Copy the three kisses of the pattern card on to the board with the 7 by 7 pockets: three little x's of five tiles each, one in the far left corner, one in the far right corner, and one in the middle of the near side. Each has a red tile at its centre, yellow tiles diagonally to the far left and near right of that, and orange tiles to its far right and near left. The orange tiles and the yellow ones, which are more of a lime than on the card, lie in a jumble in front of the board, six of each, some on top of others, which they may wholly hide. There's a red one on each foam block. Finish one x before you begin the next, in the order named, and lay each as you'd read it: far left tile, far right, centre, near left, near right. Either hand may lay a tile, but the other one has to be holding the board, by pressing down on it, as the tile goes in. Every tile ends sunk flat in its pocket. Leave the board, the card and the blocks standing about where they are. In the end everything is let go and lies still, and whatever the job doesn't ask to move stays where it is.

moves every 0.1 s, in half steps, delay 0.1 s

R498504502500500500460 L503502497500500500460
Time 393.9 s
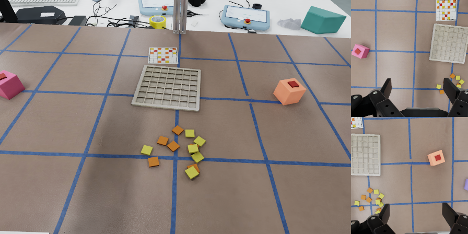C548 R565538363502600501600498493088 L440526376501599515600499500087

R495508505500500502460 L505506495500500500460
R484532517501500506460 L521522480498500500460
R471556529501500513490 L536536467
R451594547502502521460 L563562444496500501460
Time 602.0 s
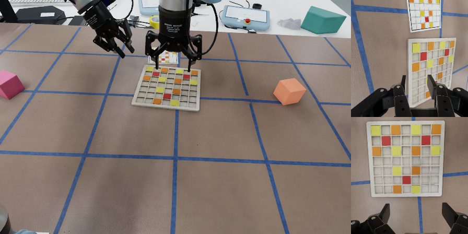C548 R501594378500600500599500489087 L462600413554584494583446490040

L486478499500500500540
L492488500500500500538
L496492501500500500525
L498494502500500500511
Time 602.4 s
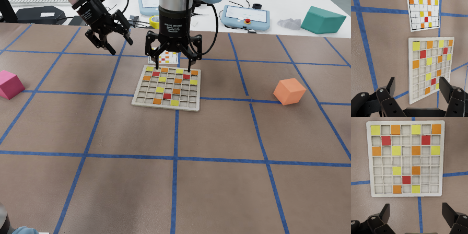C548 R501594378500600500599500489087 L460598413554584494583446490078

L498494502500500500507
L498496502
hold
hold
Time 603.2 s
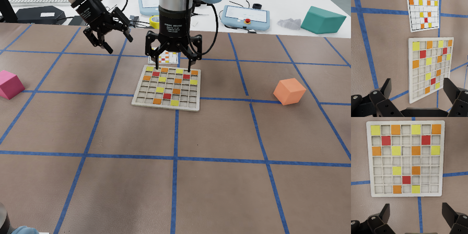C548 R501594378500600500599500489087 L460597413554584494583446490088

hold
hold
hold
hold
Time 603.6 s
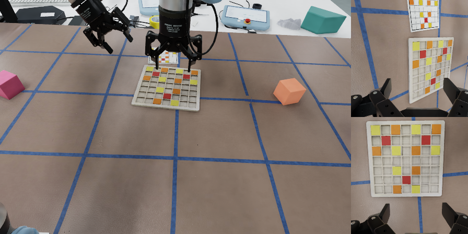C548 R501594378500600500599500489087 L460597413554584494583446490088

hold
hold
hold
hold
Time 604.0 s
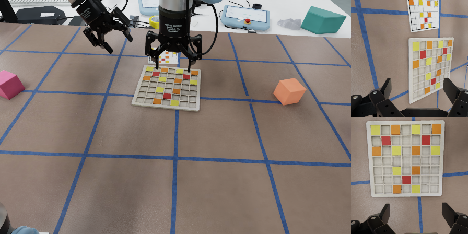C548 R501594378500600500599500489087 L460597413554584494583446490088

done
